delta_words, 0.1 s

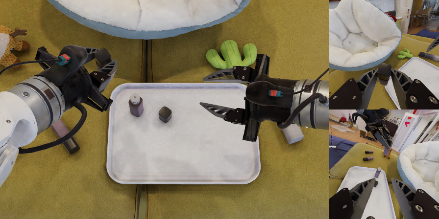R 83 741 391, -86 40 32, 17 -36 92, 43. L -107 705 438, 48 49 73, 78 15 -61, 26. Camera 895, 0 90 44, 100 0 0

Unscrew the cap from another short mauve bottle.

R right 0 open 1 L right 29 down 1 near 9 tipaway 2 cw 9 tipleft 2 close 14
